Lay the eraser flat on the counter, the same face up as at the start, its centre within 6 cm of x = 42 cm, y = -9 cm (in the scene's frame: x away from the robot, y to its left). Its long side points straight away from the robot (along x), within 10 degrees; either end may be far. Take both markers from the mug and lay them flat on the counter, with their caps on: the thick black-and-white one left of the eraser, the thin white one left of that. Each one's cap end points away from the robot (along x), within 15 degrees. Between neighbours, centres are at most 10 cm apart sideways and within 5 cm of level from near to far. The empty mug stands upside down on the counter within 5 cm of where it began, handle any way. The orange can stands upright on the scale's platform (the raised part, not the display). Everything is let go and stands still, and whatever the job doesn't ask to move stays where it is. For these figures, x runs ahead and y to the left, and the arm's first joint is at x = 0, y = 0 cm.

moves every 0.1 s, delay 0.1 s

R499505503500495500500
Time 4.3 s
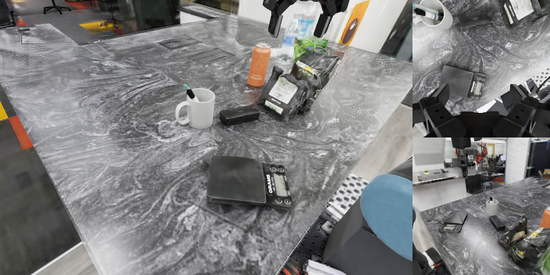C541 R545532359499600501598501518085

R498510507500491500500
R496522515500480500500
R495531520499472500500
R493540526499464499500
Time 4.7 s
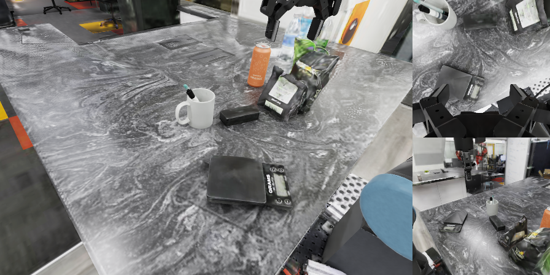C541 R544536363499600502595501533085

R493543527499462499500
R492545528499460499500
R493546528499460499500
R493545528499460499500
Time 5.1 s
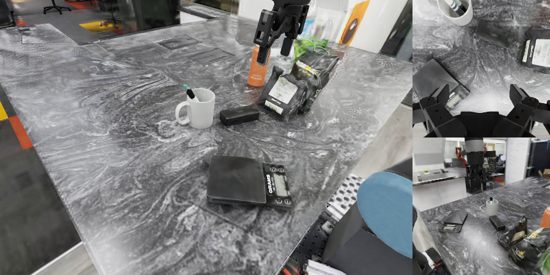C541 R541550373499600501569500573085

R493545528499460499500
R493545527499460499500
R493546527499460499500
R494546527499461499500
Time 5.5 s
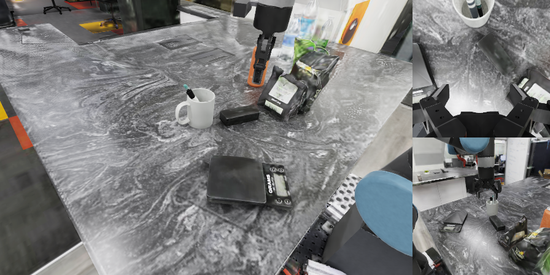C541 R538565384499600500525500597085

R494545527499460499500
R495540524499465499500
R496535520500469500500
R497525514500479500500
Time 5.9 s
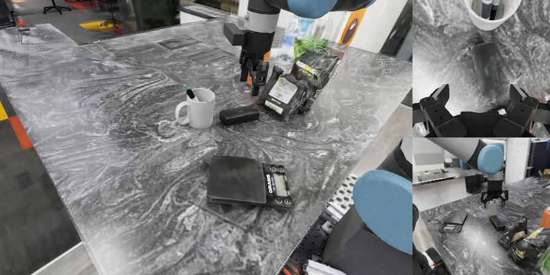C541 R535579394500600500478500598085

R498518510500485500500
R500510504499493499500
R501506501499497499500
R501502499
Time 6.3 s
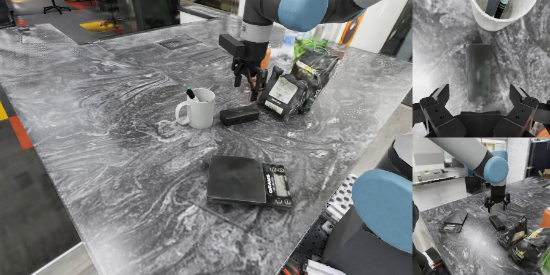C541 R534585397500600500462500592085

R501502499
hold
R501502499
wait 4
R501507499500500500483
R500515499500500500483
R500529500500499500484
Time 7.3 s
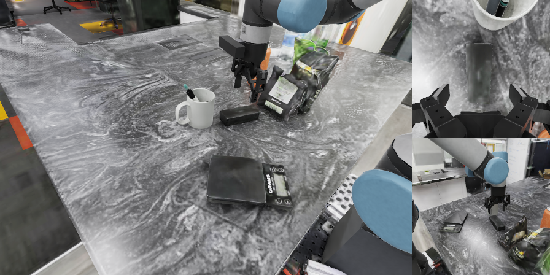C541 R534586397500600500462500592077

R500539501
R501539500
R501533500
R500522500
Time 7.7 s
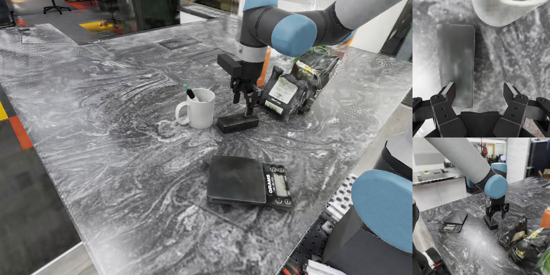C541 R534600398500600500461500592069

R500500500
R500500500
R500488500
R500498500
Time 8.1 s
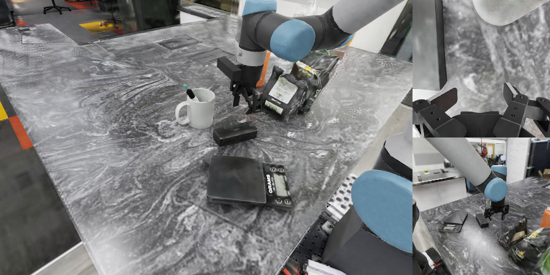C541 R535600397500600499461501592068

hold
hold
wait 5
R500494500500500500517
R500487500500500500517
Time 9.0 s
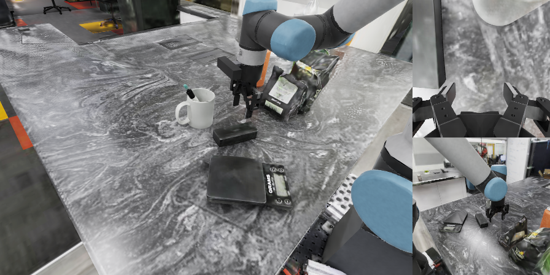C541 R535599397500600500461500592069

R497475492500500500516
R495468485
R490468466501502500500
R487474453501503500500
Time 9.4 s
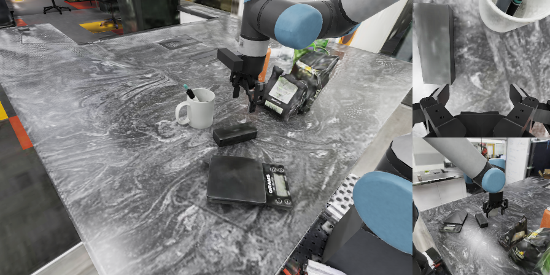C541 R534591393500600500461501592085

R486484449500503501500
R487490455500502501500
R491495468
R493496475
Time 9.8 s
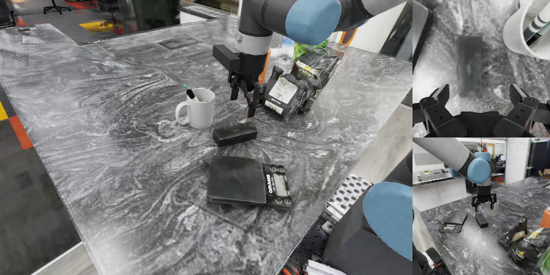C541 R528585376499600501464499593085

R497499488
R499500494
hold
hold
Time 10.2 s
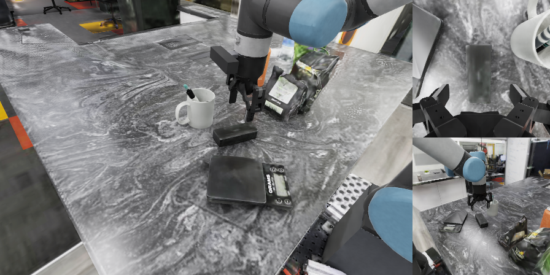C541 R528584373499600501464499593085

R500508499499501499483
R500516500499501499483
R500530501500500500484
R501540501
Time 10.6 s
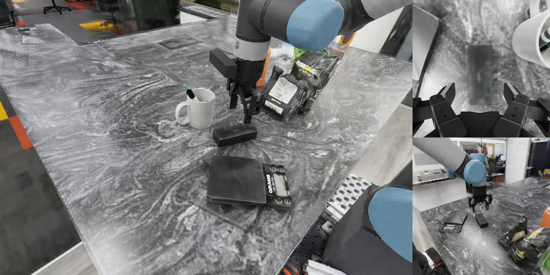C541 R528588373500600500465500594069

R501540501
R501534501
R500523501499499499500
R500518500
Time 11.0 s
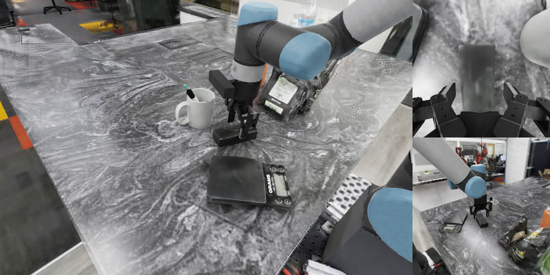C541 R528600373499600501464499593068

R500509500
R500504500
hold
hold
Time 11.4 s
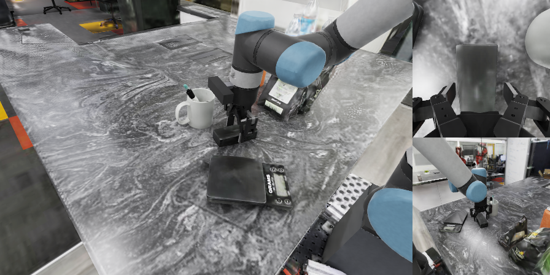C541 R528603374500600500464500593068

R500501500500500500460
R500500500500500500460
R500500500500500500460
R500500499500500500460
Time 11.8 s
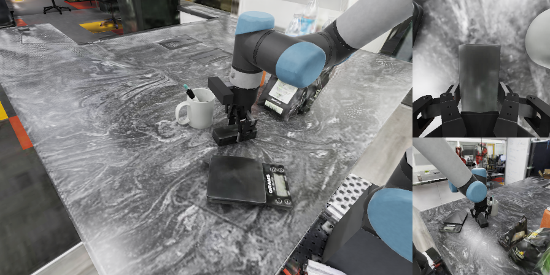C541 R528603374500600500464500593049

R500500500500500500460
R500500500500500500460
R502492502500502500460
R503484503500504500490
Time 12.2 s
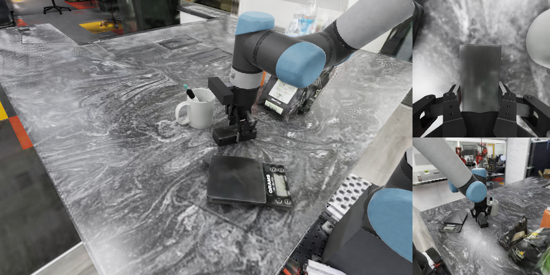C541 R528603373500600500464500593046

R512480511500517501490
R518482518500528501490
R528488528501542501490
R531492531500546500490
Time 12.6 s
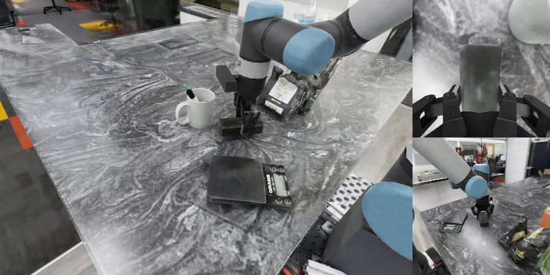C541 R533598377500600500486500599046

R534498532500549500490
R532501531500547500490
R526508525501538500490
R520513520501529500490
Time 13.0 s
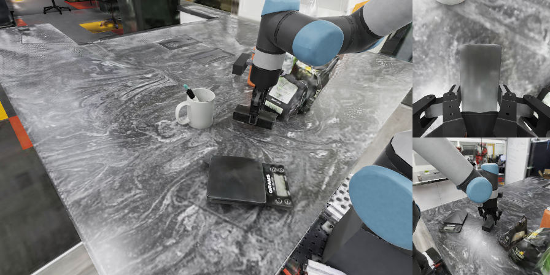C541 R544597388500600500543500590046

R511516510500515500490
R505515505500507500490
R501509500
R500504500
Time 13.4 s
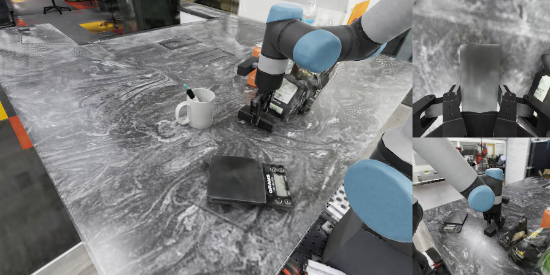C541 R548602392500600500559500580046

hold
hold
R501500500500500500520
R500500500500500500520
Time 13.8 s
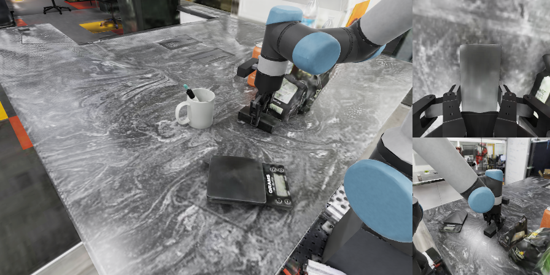C541 R548603392500600500560500580046

R500493500500500500520
R500485500500500500514
R493469501502497503500
R486458503504493506500
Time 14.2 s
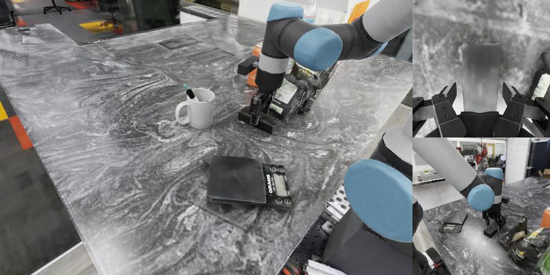C541 R548600391500600500559500580066

R470453504508485512500
R459456504510479516500
R448463504510474520500
R447468504509473522500
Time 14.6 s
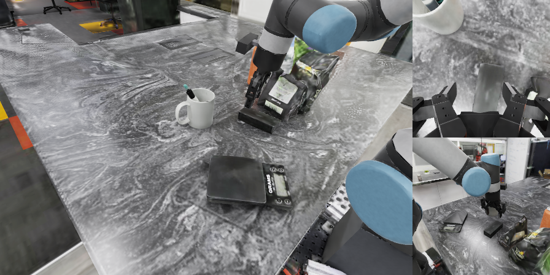C541 R537585392484598507543500590066

R446472504507473523500
R446472504506473524500
R446472503503473524500
R447472503502473524500
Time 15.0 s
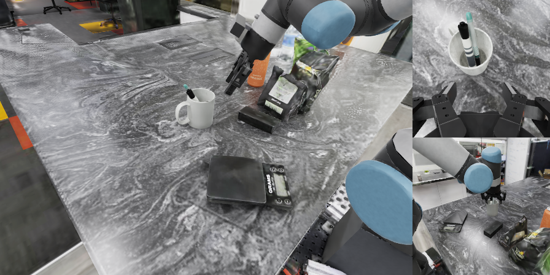C541 R518576393455589504511501599066

R453475503500476521500
R459479503499479518500
R472485503498485513500
R480489502498489509500
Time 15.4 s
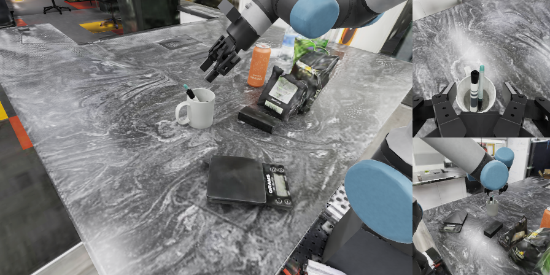C541 R502567393435575488482500598066

R491494501499495504500
R495497501
hold
hold
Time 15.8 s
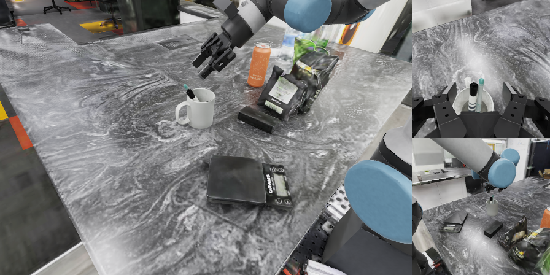C541 R498566394432571482475500597066

hold
hold
R496505500500506500480
R492510499500512500480
R483520497500515500481
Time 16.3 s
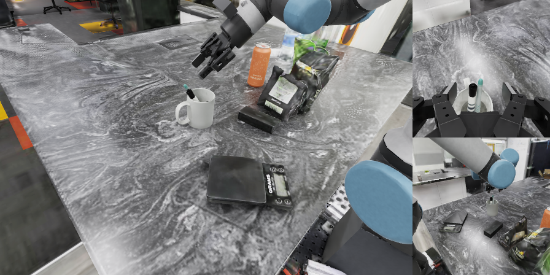C541 R497566394431571485479500598057

R477526496500513500500
R478524496500507500500
R485518497499503500500
R493509498
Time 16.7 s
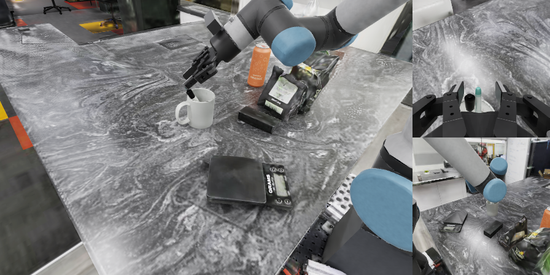C541 R490574393429571495492499600046

R497505499
hold
hold
hold
R500500500500500500460
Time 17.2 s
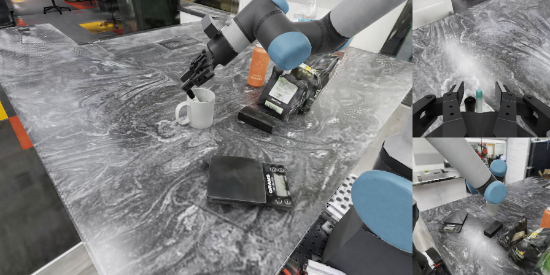C541 R489575393429571495492500600046

R500499500500500500460
R500499500500500500460
R500499500500500500471
R500499500500500500487
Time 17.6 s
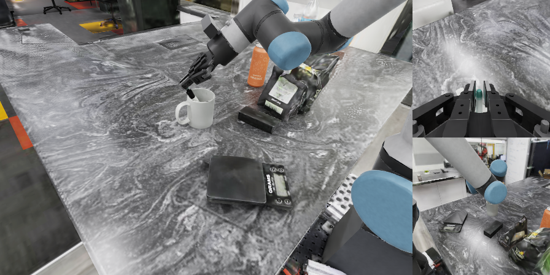C541 R489575393429571495493500600011

R500499500500500500491
R499493499500500500491
R497487499501500500491
R493468499
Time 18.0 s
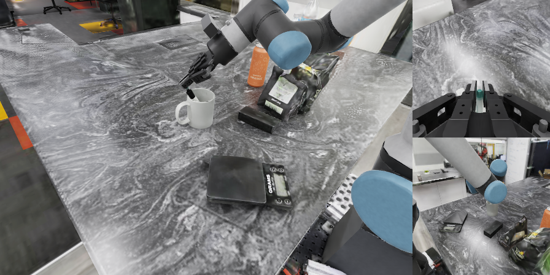C541 R489574393429571494493500600009

R490454499
R488441498500498500491
R489439497500497499491
R497452494501491496491
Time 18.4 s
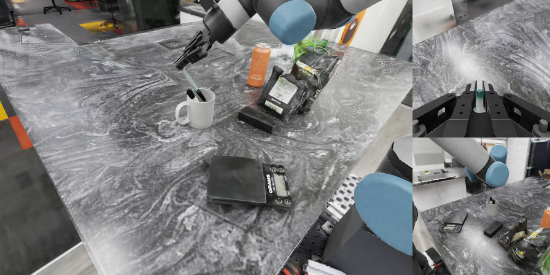C541 R485559392430571494491500600009

R505468492501486494491
R516488488503478492491
R521495487503473490491
R530506483506466488491
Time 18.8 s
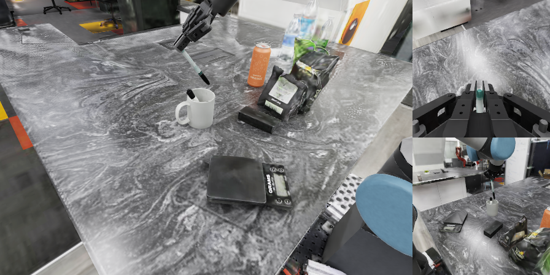C541 R488548389438576482472500596009

R535511482508461486491
R540517480511457487491
R540518480512456487491
R540519480514456489491
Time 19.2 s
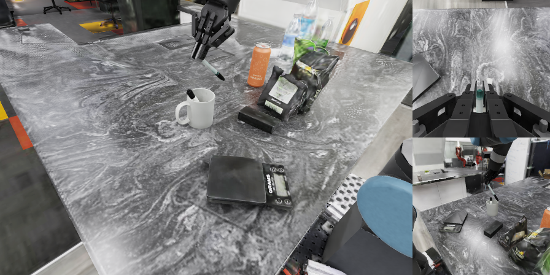C541 R500552382465588467430499572009

R539519481515457491491
R539518481516457494491
R539518481516457495491
R539518480517456498491
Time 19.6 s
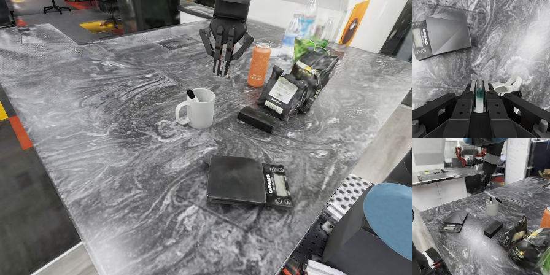C541 R514559375492596473403499525009

R539518480518456499491
R539518480518456503491
R539518480517457504491
R538520481515457507491
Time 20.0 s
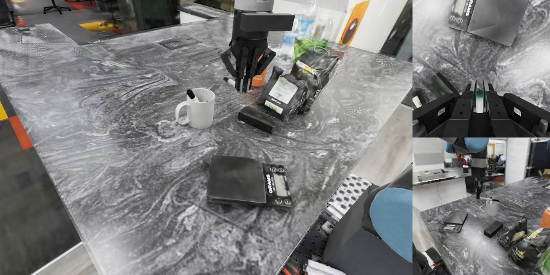C541 R528565368501600494404500471009

R537522481515458508491
R532534483512463509491
R528543485510468509491
R517559491505481506491
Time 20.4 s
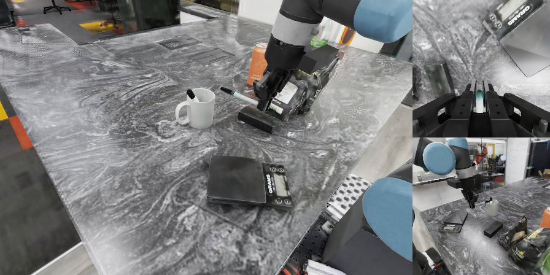C541 R540575362490599510430500428009

R509567495502490503491
R502564498
R502553498
R501534499
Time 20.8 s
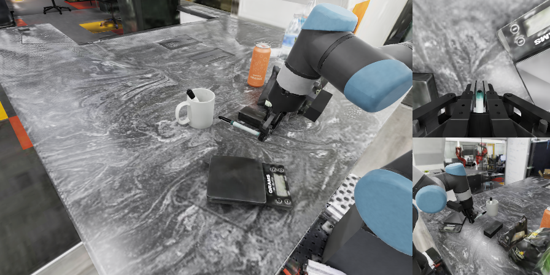C541 R543596361485598512440500420009

R501523498
R501510498
R501506498
R501502498
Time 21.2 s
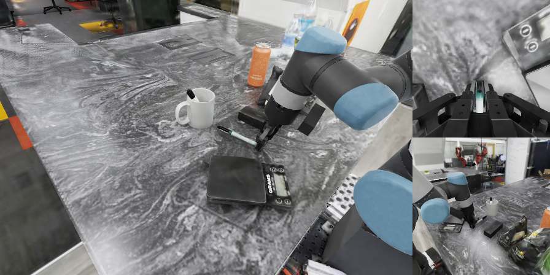C541 R543603361485598511440500420009

R501502498
R501501498
R501502498
R501501499
hold
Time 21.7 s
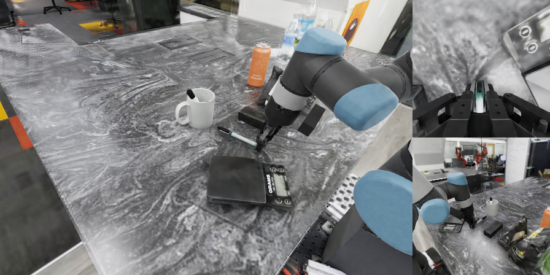C541 R544604360485598511440500420009

hold
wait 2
R500500500500500500531
R500500500500500500531
R501492499500500500531
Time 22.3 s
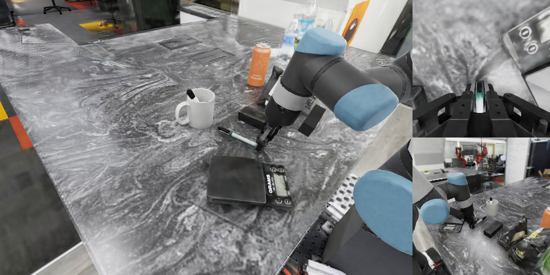C541 R544604360485598511440500420015

R502485498500500500520
R500467500499505498507
R498456503498511497500
R490453510495522494500
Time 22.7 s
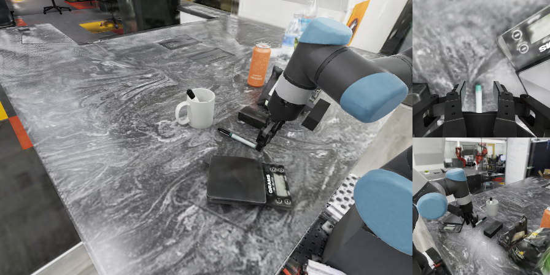C541 R544595360488599510436500423040

R485461513492529492500
R477473518488537491500
R474479520486540491500
R471485522483544493500
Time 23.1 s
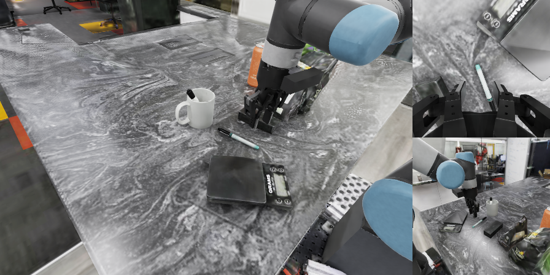C541 R539584364499600501413499450040

R470486522481545494500
R469487522480546498500
R469487522481545500500
R469487523481545504500
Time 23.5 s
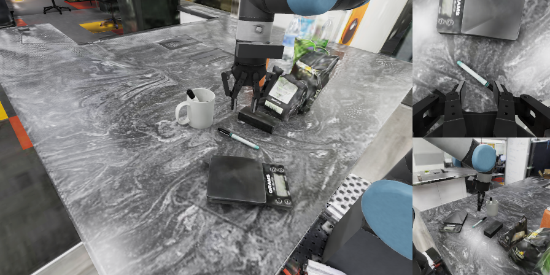C541 R528579372499597478400499504040

R469487523482545505500
R468487524482546509500
R468487524484546510500
R468487525485545513500
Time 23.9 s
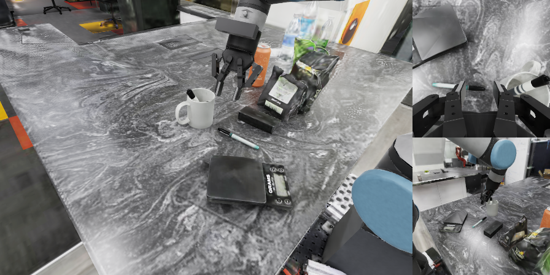C541 R517575379473589464418499558040

R468487525487545514500
R472489522490540515500
R475490519493536514500
R483493514496525510500
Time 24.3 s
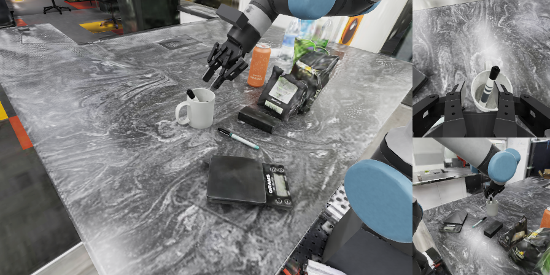C541 R506570388441577474459499591040

R488494510497518507500
R495498505499508503500
R498500502499504501500
hold
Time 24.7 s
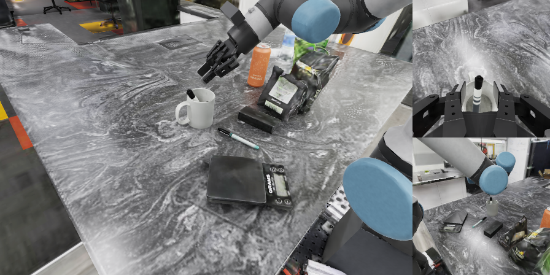C541 R502568391431571486479499598040

hold
hold
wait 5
R495505498500504500500
R490510495500509500500
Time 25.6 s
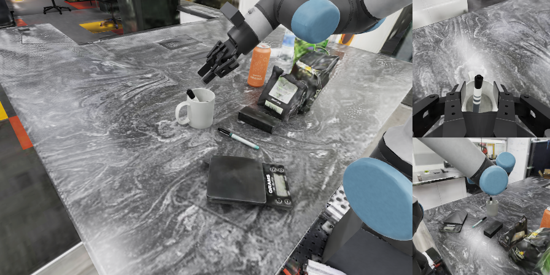C541 R502569391431571486480500598040

R481520493500511500500
R476525493500510500500
R479523496500505500500
R485517497
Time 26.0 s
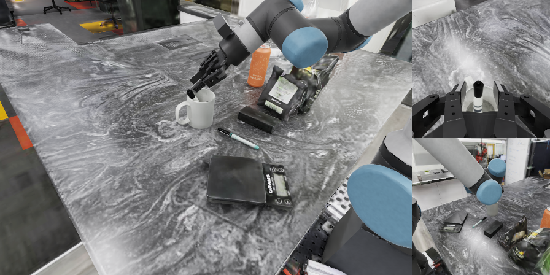C541 R495575390430571494492500600040

R493508499
R497503499
hold
hold
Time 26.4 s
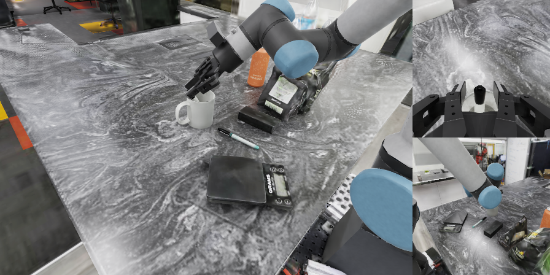C541 R493578389430571495492500600040

R500498500500500500460
R500498500500500500460
R500498500500500500461
R499499501500500500476
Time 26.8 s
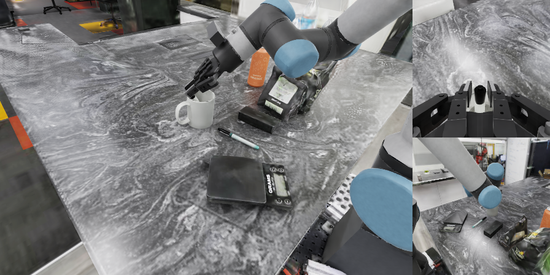C541 R493578389430571494492500600020

R498493501500500500484
R498488500500500500484
R494471499500500500484
R491458499
